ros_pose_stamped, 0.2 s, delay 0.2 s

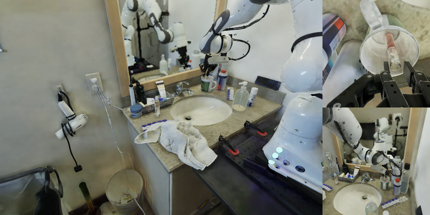R 666 -269 119, 25 -9 -96, 34 94 0, 27. Camera -103 602 523, 73 -45 -52, -54 -84 -3
pose: {position: {x: 0.6657, y: -0.2686, z: 0.1185}, orientation: {x: 0.172, y: 0.976, z: -0.024, w: 0.132}}
gripper: {position: 0.0272}

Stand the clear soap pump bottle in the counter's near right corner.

pose: {position: {x: 0.6098, y: -0.2608, z: 0.1661}, orientation: {x: 0.307, y: 0.943, z: -0.040, w: 0.120}}
gripper: {position: 0.0270}
